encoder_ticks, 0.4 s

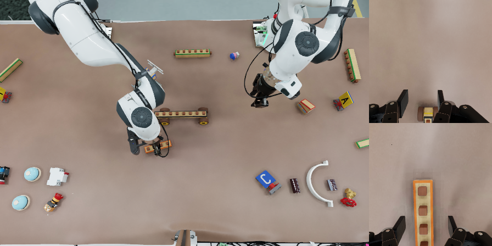R joints 28 48 7 -82 -6 130 112, 594 -114 33, 0 0 -100, -96 -28 0, 68. L joints -17 -6 -8 -137 -11 134 -107, 443 306 203, -1 -14 -99, 100 0 -1, 48. Camera 861 37 1038, -35 -2 -94, -1 100 -2
2368,2597,2133,1116,1975,3528,3318,68,1859,1985,1952,489,1923,3576,828,48

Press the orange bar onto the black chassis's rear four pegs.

2373,2628,2128,1139,1970,3537,3321,67,1859,1985,1952,489,1923,3576,828,47
